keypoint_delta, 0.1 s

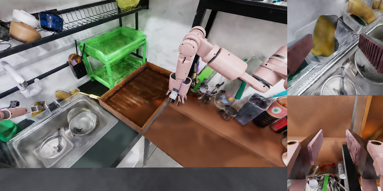R 178 516 418, 10 99 14, -80 0 59, 35. L -606 582 407, -12 71 69, 98 -2 18, 67. Base. Camera 711, 2 75 66, 100 -2 0

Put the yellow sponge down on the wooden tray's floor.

R500500500504500497497500503 L474507499510498501500497507 B500500501
